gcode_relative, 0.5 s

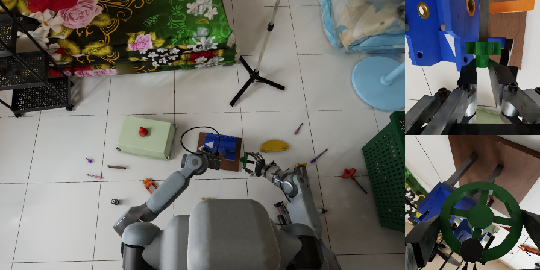R 388 -174 142, 52 64 -57, -79 11 -60, 84. L 410 24 184, 39 -16 -91, -89 17 -41, 14. Camera 59 51 1515, 32 0 -95, 0 -100 0

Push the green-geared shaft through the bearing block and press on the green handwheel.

T1 G91 G1 X0.1 Y0.5 Z0.2 A0.0 B0.0 C0.0 S71.1
T2 G91 G1 X2.0 Y-0.1 Z-8.5 A0.0 B0.0 C0.0 S0.0
